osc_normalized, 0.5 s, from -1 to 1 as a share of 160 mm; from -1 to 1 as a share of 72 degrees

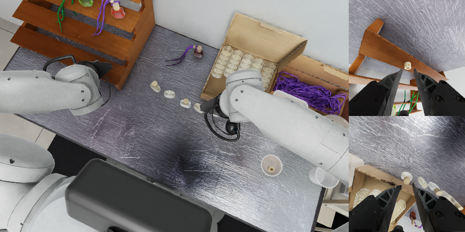R 355 -68 86, 15 8 -98, -50 87 0, 32. L 311 375 93, 46 45 -77, -70 72 0, 32. Camera 115 -17 823, 21 10 -97, 41 -91 0

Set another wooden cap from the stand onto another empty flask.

[0.000, 0.000, 0.000, 0.000, 0.000, 0.000, 0.20, 0.007, 0.005, -0.015, 0.001, 0.002, 0.001, 0.21]
